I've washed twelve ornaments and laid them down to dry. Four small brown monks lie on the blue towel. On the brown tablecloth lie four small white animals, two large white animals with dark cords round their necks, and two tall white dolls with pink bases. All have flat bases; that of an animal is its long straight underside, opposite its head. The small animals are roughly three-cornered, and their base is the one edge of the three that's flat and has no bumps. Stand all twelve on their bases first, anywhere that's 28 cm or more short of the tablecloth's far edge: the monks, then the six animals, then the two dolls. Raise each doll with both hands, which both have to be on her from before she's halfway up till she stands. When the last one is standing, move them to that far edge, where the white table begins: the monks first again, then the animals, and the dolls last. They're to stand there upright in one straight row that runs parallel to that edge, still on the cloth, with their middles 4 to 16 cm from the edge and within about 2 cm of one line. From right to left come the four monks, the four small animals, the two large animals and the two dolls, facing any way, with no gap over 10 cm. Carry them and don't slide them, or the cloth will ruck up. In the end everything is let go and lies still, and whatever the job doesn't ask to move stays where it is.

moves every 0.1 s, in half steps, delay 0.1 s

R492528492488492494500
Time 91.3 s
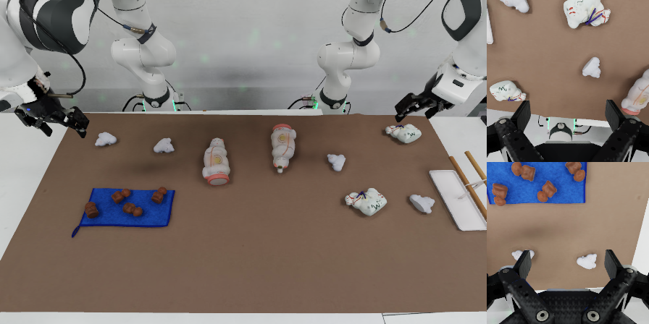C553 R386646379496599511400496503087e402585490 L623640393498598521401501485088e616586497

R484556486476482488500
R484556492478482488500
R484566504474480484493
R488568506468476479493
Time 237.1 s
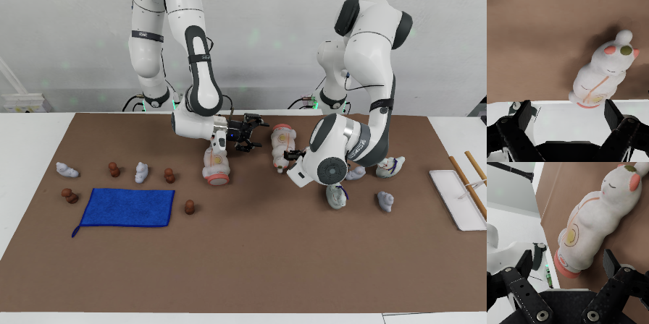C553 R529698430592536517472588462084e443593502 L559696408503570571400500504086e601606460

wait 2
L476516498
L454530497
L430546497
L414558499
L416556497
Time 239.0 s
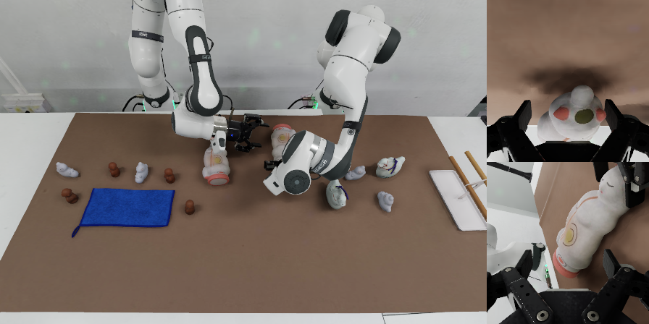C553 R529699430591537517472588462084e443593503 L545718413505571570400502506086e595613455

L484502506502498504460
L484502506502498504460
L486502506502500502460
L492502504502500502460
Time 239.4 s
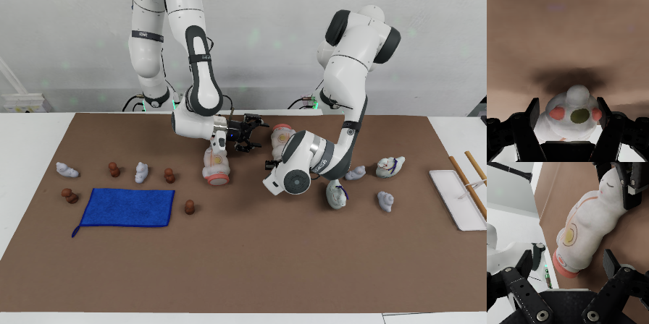C553 R529699430591537517472588462084e443593503 L544718413504571570400501505068e594613455

L494502504502500500460
L494502504502500500460
L494490504494500502460
L496476506484500502490
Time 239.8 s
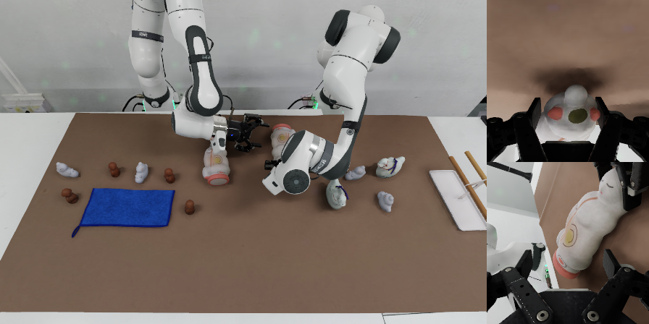C553 R529699430591537517472588462084e443593503 L543718413504571570400500505066e594612455

L498458508472500502490
L502438514460500501490
L510422520454500501490
L516414528452500501490
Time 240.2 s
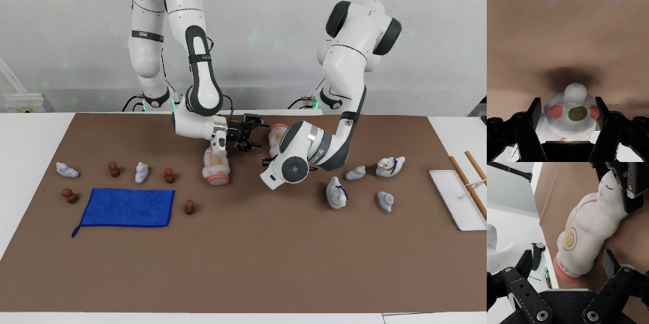C553 R529699430591537517472588462084e443593503 L540715413502579562400499505066e595607461

L523420532456500499490
L527430534460500497490
L528452526472500496490
L528472518484500494490
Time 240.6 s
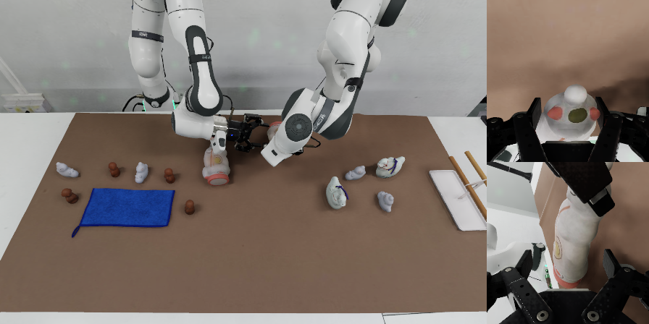C553 R529699430591537517472588462084e443593503 L540705416500590544400497505066e598595476

L524484508490500494490
L520492500494500494490
L516494496494500496490
L516492496496500496490
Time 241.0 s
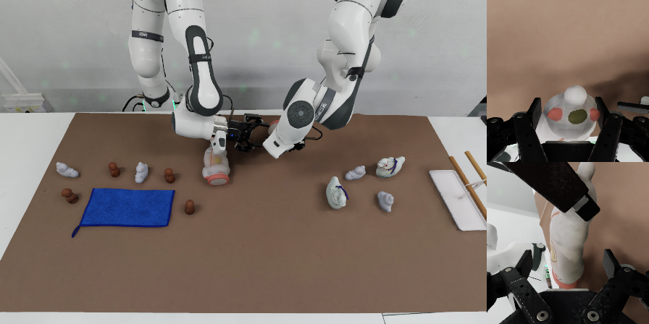C553 R529699430591537517472588462084e443593503 L541704418500591541400498505066e600592482

L516492496496502496490
L516492496496502496490
L512492498
L508492498
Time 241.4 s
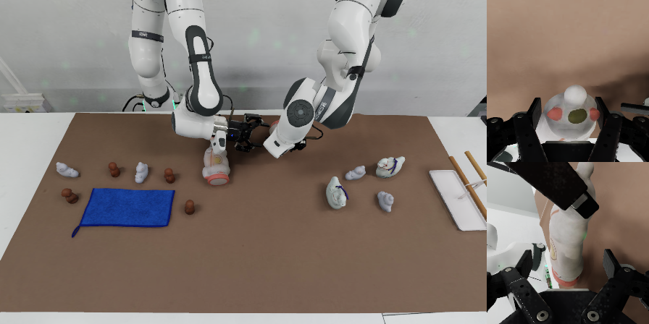C553 R529699430591537517472588462084e443593503 L542703418502592540400500505066e600592482

L504494500
hold
hold
hold
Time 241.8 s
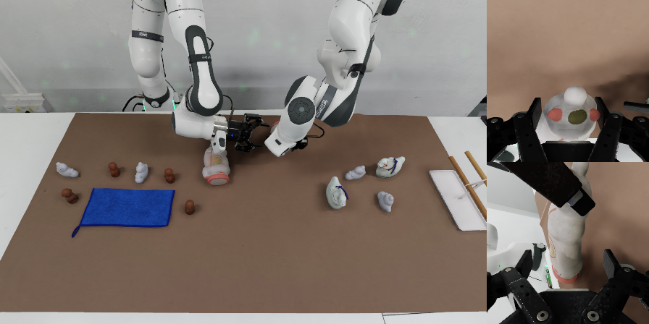C553 R529699430591537517472588462084e443593503 L543703417502592539400500505066e601591484

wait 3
R524510506
R548520511
R570532513
R582546511
R574556501498502506500
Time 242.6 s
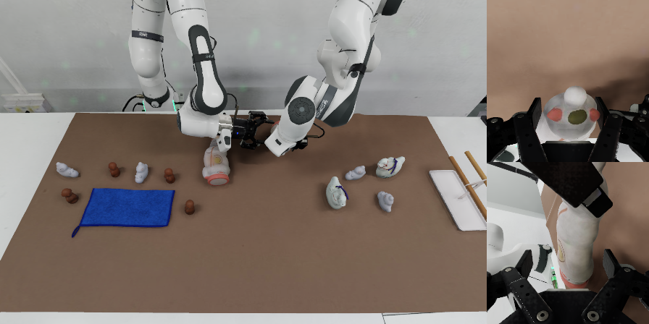C553 R536697433593533518475590463084e444593503 L543703417502592539400500505066e601591484

R562564491496504510500
R550562487496504510500 L496500500
R546554489498502508500 L492500500
R534542489498502508500 L490500498
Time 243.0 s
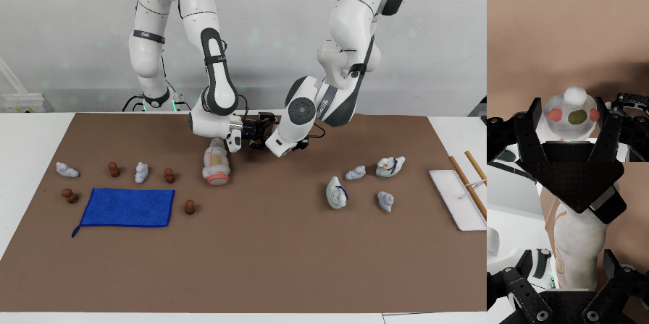C553 R544701435593534517474589463084e450597505 L544703418503592539400501506066e601591484

R524534486498502506500 L490500498
R516528486 L490500498
R512526486 L492500498
R512524486498502504460 L492500498
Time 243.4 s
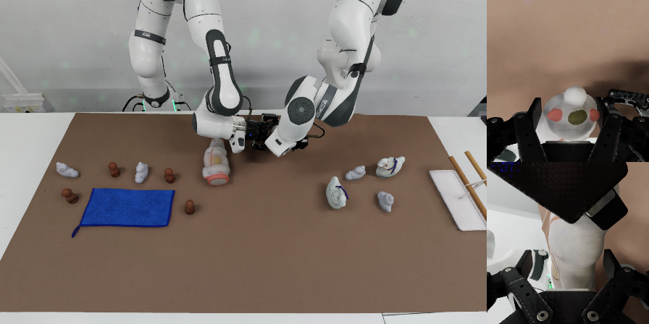C553 R546703435592535517473589463084e453599506 L544703418503592539400501506066e601591484

R512524486498502504460 L492500498
R510524488498500504460 L494502498
R518510496498498500460 L494502496
R514502498498498500460e516512510 L494500498
